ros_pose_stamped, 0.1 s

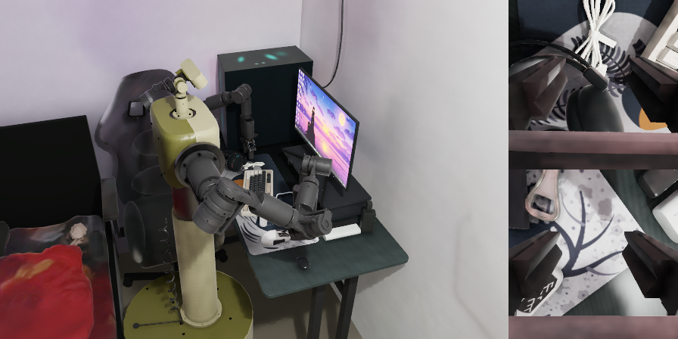R 436 -127 56, 10 11 -99, 70 -72 -1, 54. L 405 429 81, 2 -5 -100, 2 -100 5, 53. Camera -292 -1392 1320, 31 77 -56, 93 -37 0
right_pose: {position: {x: 0.4355, y: -0.1267, z: 0.0565}, orientation: {x: -0.924, y: -0.376, z: -0.066, w: 0.031}}
right_gripper: {position: 0.0541}
left_pose: {position: {x: 0.4049, y: 0.4295, z: 0.0811}, orientation: {x: 1.000, y: 0.008, z: 0.010, w: 0.026}}
left_gripper: {position: 0.0533}

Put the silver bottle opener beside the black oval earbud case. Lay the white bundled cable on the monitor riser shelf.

right_pose: {position: {x: 0.4589, y: -0.0759, z: 0.0593}, orientation: {x: -0.958, y: -0.271, z: -0.085, w: 0.041}}
right_gripper: {position: 0.0563}
left_pose: {position: {x: 0.4215, y: 0.4303, z: 0.0621}, orientation: {x: 0.996, y: -0.060, z: 0.061, w: 0.009}}
left_gripper: {position: 0.0559}
